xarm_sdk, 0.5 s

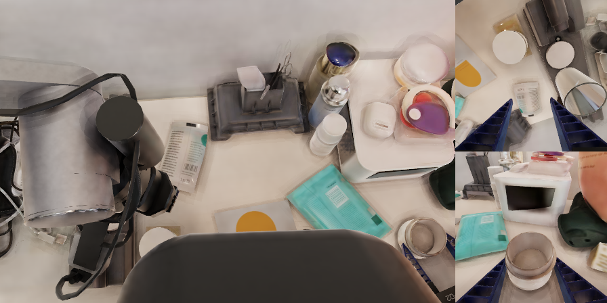R 172 -332 23, 90 33 -28, 34 -94 0, 65. L 247 115 142, -1 0 -100, 37 93 0, 57. Camera 134 -5 741, 27 -1 -96, -3 -100 0
right.set_servo_cartesian([172.4, -331.7, 23.3, -179.7, -73.7, 19.7])
right.set_gripper_position(532)
left.set_servo_cartesian([247.1, 114.6, 141.9, -179.9, -0.3, 158.1])
left.set_gripper_position(469)

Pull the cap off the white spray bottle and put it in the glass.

right.set_servo_cartesian([172.1, -331.9, 20.5, -179.2, -73.6, 19.3])
right.set_gripper_position(655)
left.set_servo_cartesian([262.1, 93.3, 161.4, -180.0, 0.0, 158.0])
left.set_gripper_position(463)
